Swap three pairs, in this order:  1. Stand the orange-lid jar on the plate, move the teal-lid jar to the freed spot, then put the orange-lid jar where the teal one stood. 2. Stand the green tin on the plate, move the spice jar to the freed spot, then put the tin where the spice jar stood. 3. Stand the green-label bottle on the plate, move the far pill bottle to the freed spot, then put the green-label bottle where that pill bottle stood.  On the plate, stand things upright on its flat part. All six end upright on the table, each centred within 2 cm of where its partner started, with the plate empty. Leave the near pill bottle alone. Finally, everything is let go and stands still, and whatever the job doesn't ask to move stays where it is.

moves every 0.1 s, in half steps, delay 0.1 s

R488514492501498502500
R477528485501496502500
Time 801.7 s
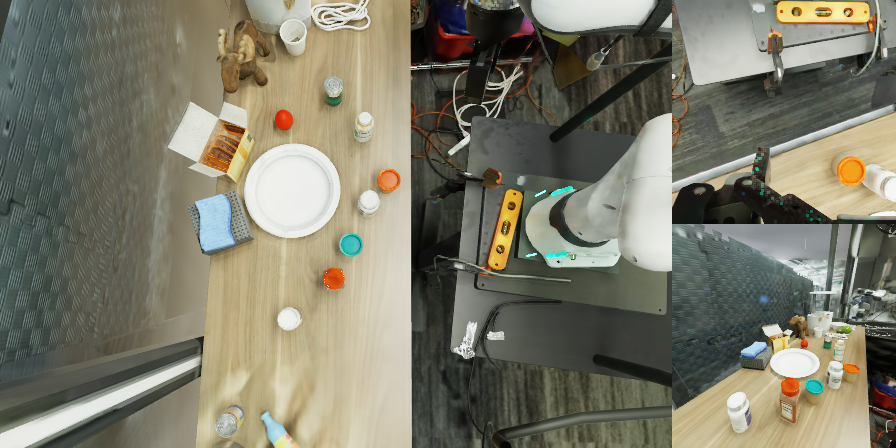C580 R556655335519596479465487407083e648580292

R460548476503486507500
R446560469506478511500
R441568463507470512500
R441570463507466515500
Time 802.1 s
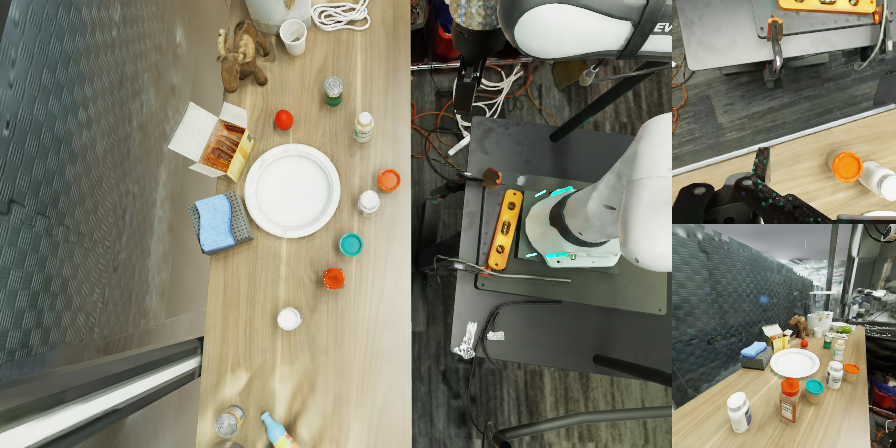C580 R551661332518597482471488405083e646579293

R443570464508464517500
R444568466508464517500
R445568467508464517500
R446568469511464517500
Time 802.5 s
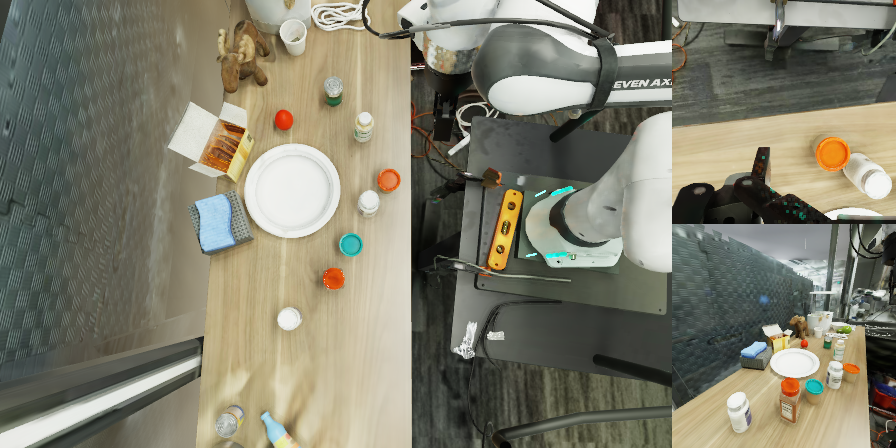C580 R543672326514598488488490401083e644579294

R448570470511464517500
R449570472510464515500
R451572475511466514500
R454574478511466514500
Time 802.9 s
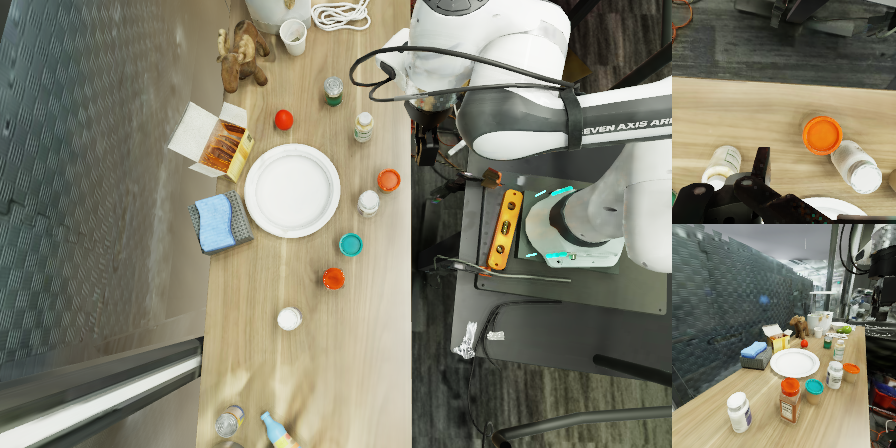C580 R535682321507600494505493400083e640578295

R456578481510470512500
R459580482509474511500
R471558490506482508500
R477554493507486505500
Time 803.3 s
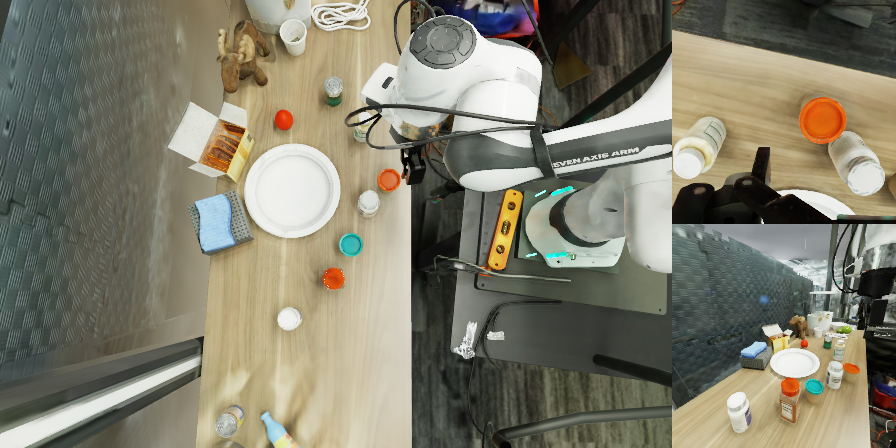C580 R529693317502600498518497402083e634577296

R481548495505490503500
R481546495504492505500
R485538497503492503500
R487534497503494503500
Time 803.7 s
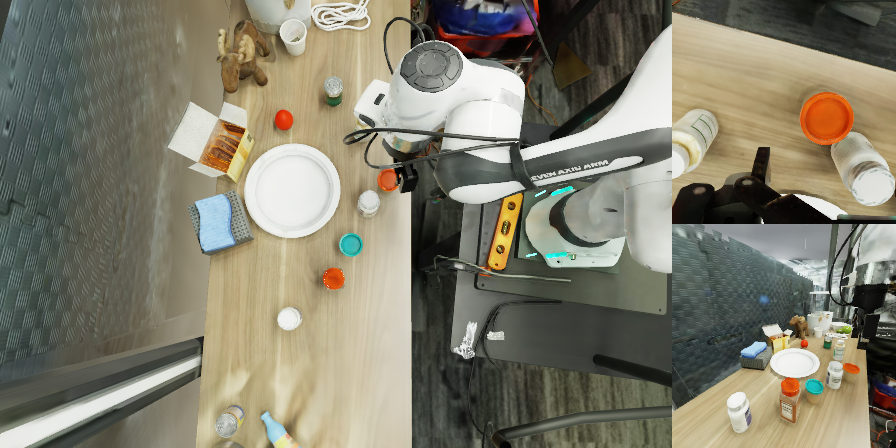C580 R526700316501600499521499402083e628577296

R490528498
R492524499
R493522498
R493520498
